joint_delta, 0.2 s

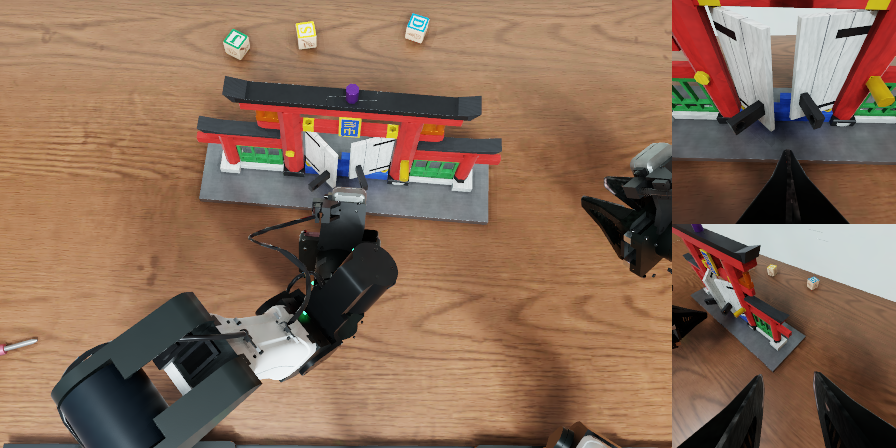R joints -32 73 54 -43 -57 -57, 307 -277 218, 66 56 -50, 64 -77 0, 38. L joints -52 103 35 33 -40 -25, 335 19 75, 90 -6 -43, -7 -100 0, 0. Camera 31 37 885, 33 -1 -94, 1 -100 1

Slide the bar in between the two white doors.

R500500500500500500501 L520522520509520516500
